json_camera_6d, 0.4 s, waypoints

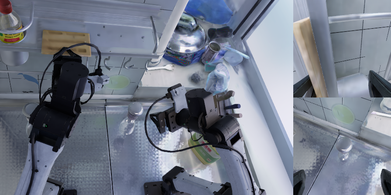R 59 45 927, -58 -18 80, 79 -36 49, 98. L -220 -99 761, -23 -67 70, -25 74 62, 65. Camera 1120, 27 -52 -81
{"right": {"position": [0.059, 0.045, 0.927], "rotation": [-0.196, -0.916, -0.351, 0.793, -0.359, 0.493], "gripper": 0.098}, "left": {"position": [-0.220, -0.099, 0.761], "rotation": [0.940, 0.029, 0.340, -0.249, 0.740, 0.625], "gripper": 0.065}}

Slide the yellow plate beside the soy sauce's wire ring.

{"right": {"position": [0.059, 0.045, 0.927], "rotation": [-0.195, -0.916, -0.349, 0.793, -0.357, 0.493], "gripper": 0.098}, "left": {"position": [-0.222, -0.097, 0.775], "rotation": [0.950, 0.011, 0.313, -0.210, 0.764, 0.610], "gripper": 0.066}}
